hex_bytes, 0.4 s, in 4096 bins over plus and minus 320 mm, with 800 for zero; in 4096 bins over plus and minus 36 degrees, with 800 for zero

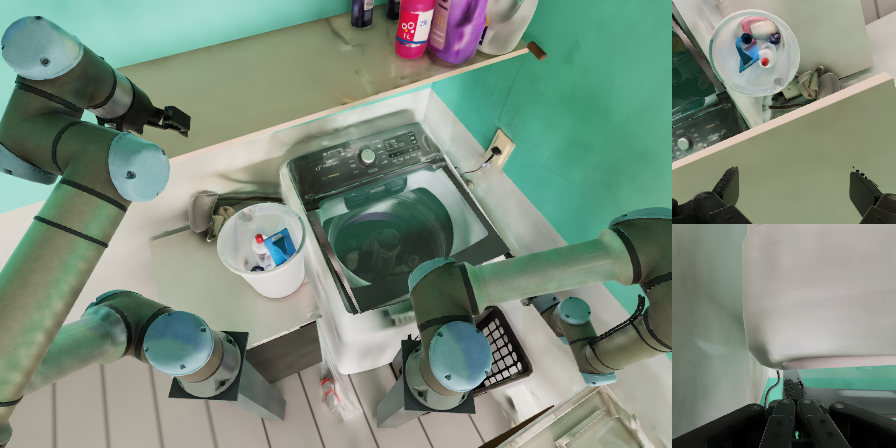R 582 1142 586, -38 9 92, -92 0 -39, 1. L -353 539 561, 2 88 47, -100 0 6, 88. Camera 603, 0 85 53, 100 1 0

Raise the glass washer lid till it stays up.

6E785481B80E8917FEFFF800800800800800800000
